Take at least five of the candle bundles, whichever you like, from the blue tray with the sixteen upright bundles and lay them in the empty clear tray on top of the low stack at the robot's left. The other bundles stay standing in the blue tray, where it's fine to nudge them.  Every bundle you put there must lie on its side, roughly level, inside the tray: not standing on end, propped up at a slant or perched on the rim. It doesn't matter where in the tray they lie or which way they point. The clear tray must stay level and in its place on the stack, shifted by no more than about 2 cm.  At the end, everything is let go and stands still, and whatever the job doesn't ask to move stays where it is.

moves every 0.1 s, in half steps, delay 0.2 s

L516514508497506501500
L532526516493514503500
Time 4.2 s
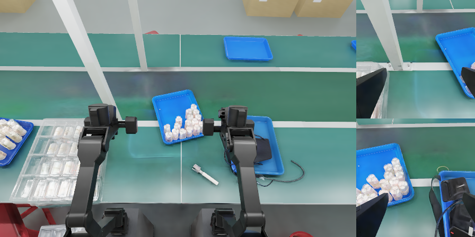C557 R549671358502564577600499498087 L441669360499563578600500502087

L563554527488526504500
L586572533482536505500
L601586528480540506485
L606590522480542506485
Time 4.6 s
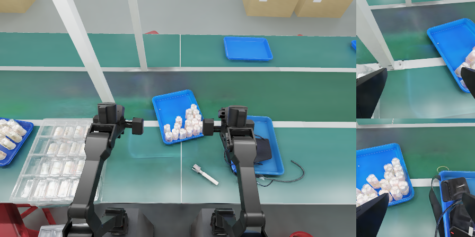C557 R549671358502564577600499498086 L450676364507568573599501489086

L608594511481542507479
L608596504482542505492
L596592496485536505476
L588588493485532505495
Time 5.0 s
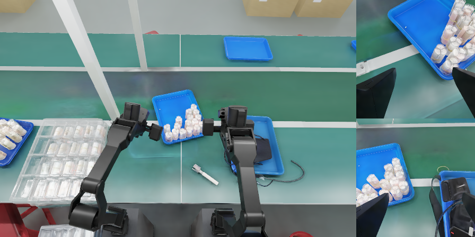C557 R549671358502564577600499498086 L471695367524577559592501461056

L564566494491524503491
L543550497493516503509
L521532502499508502500
L512524503
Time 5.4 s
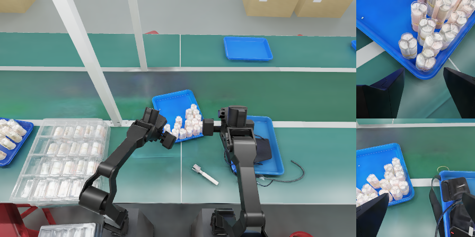C557 R549671358502564577600499498086 L486710366532583546583499444042

L505510503
hold
hold
hold
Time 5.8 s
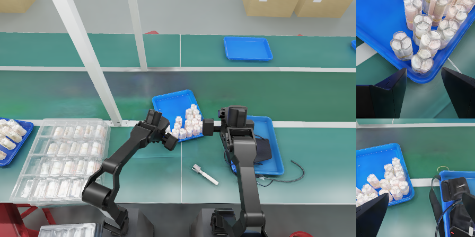C557 R549671358502564577600499498086 L488714367533583545581499441040

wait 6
L504516508500506500500
L510534518500512500500
L513544523500510500500
L518546524500508500500
L515536517
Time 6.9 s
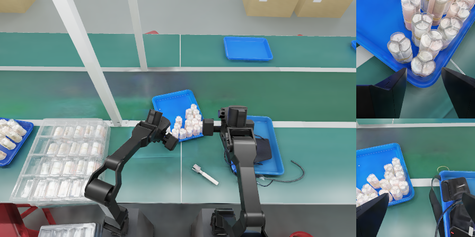C557 R549671358502564577600499498086 L489717368534583544579500439040

L511522512
L504512508500500500460
L505506503500500500460
L502502501500498500469
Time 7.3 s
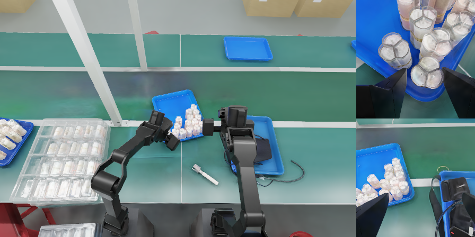C557 R549671358502564577600499498086 L492725372536583543577500436036

L500502500500500500470
L501504498498500499470
hold
L498504499
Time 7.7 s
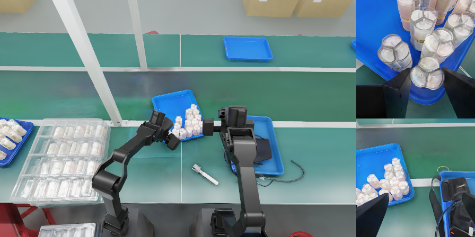C557 R549671358502564577600499498086 L492725373536583543577500436031

hold
L501504498
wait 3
L501480498
L500458500
L492418502499494497490
L487388506499490494490
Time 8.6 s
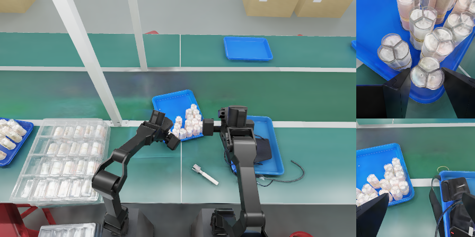C557 R549671358502564577600499498086 L492724372536583542577499436031

L437406516487454480490
L393436525477422466490
L365464526470402454490
L367468520474402452490
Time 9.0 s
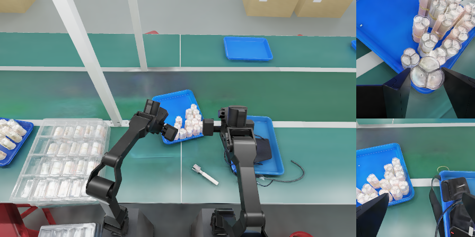C557 R549671358502564577600499498086 L484707374534583544588489454031

L364474514474400449490
L365476509475398447490
L367478506479398445490
L367476506483398446490
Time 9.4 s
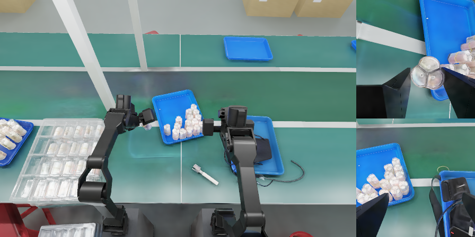C557 R549671358502564577600499498086 L457702378527582550587457525031

L369478502484398444490
L369480500485398442490
L370484498489400440490
L370486498491400441490
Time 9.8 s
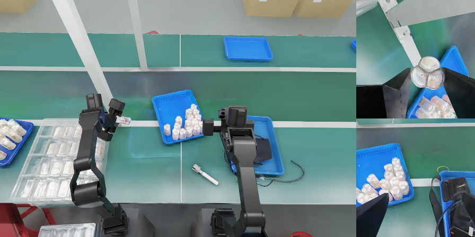C557 R549671358502564577600499498086 L431698378518581556528441576031

L364490496494400441490
L363492494496400440490
L362498491500402438490
L363502489504404440490
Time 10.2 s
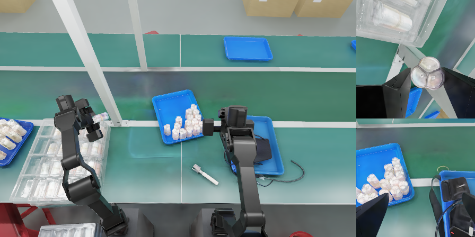C557 R549671358502564577600499498086 L404697377509579560450452571031

L368516482504410443490
L371524477505416448490
L413540483504442464490
L449548490503466481490
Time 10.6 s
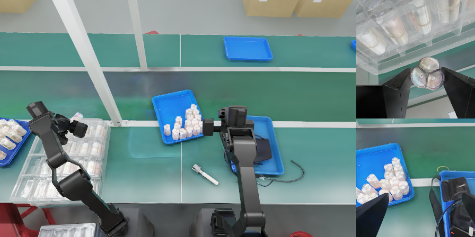C557 R549671358502564577600499498086 L378700374499578563404483520031

L484544499503490492490
L492534497
L497518501
L499512502
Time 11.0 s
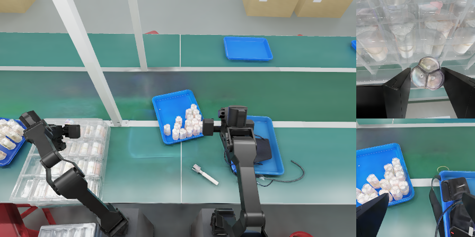C557 R549671358502564577600499498086 L369710372496577563400496498031

L502506501500500500514
L500504500499500502514
L500504500499500502514
hold
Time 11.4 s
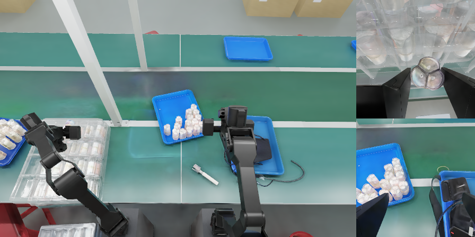C557 R549671358502564577600499498086 L369711372495577564400495498037

L499496502
L498496499
L499496502
hold
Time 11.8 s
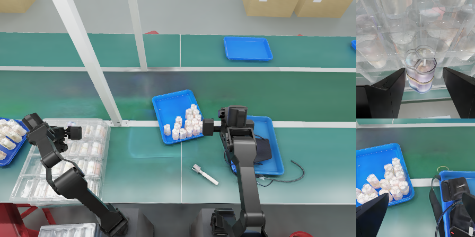C557 R549671358502564577600499498086 L369713372496577563400496498043

hold
hold
hold
hold
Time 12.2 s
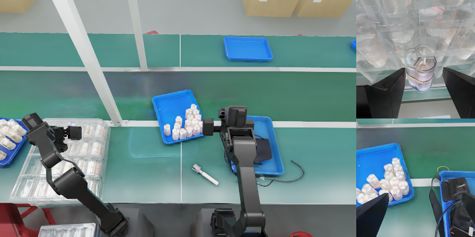C557 R549671358502564577600499498086 L369712372495577563400495498043

hold
hold
hold
hold
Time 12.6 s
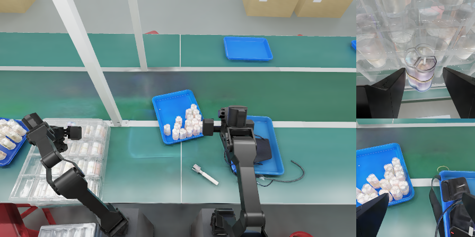C557 R549671358502564577600499498086 L369712372495577564400495498043

L499478497
L499458494
L535442501498524513500
L570442510496548528500
L608466521495576544500
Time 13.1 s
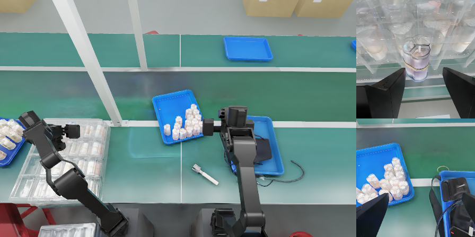C557 R549671358502564577600499498086 L369707372495577563400494500043

L627486526495590554500
L638504524498598558500
L637508518500598558500
L631510512503598557500
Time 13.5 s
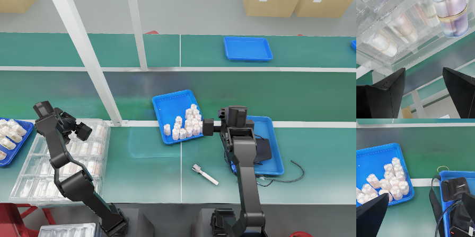C557 R549671358502564577600499498086 L391700376505579562420466550043

L630512509506600557500
L631514505509602556500
L631514500510602554500
L630514499513602554500
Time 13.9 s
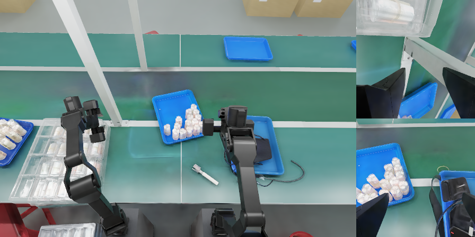C557 R549671358502564577600499498086 L414702379515581557478446581043

L628512498515602553500
L628512495519602551500
L627514493520602549500
L631514490522602546495
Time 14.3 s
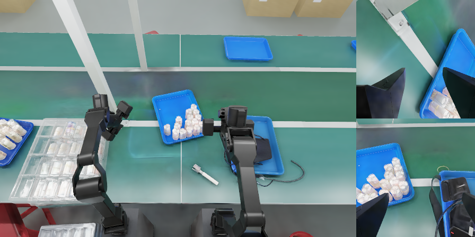C557 R549671358502564577600499498086 L443704379526583549562447558043

L631512490524604547495
L631516486526602544500
L634516483527604542500
L621524479525592535500
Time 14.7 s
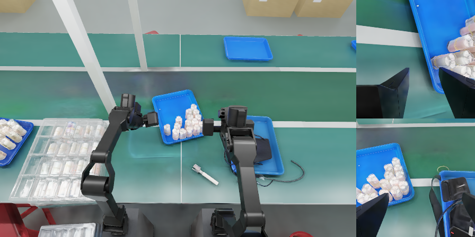C557 R549671358502564577600499498086 L469706377532585541594468491037

L610526479523580530500
L576530486516554520500
L550526492510536514500
L524522499504516505500
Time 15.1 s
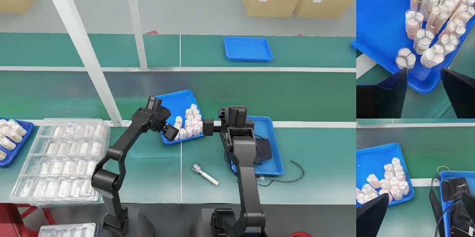C557 R549671358502564577600499498086 L492711374537587534575494434038

L514518500503508502500
L504514501
L501508498
L500504500
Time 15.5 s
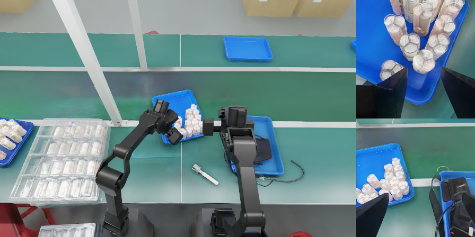C557 R549671358502564577600499498086 L497715373537587533567500425038

L500504500
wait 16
L508516503497502501500
L516532508497506501500
L519540515
L521542516
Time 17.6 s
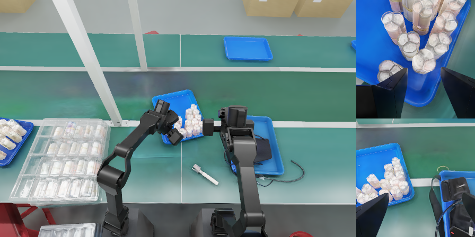C557 R549671358502564577600499498086 L497717374537587532566499425038

L516530513
L509522508
L506508506500500500462
L502506504500500500462
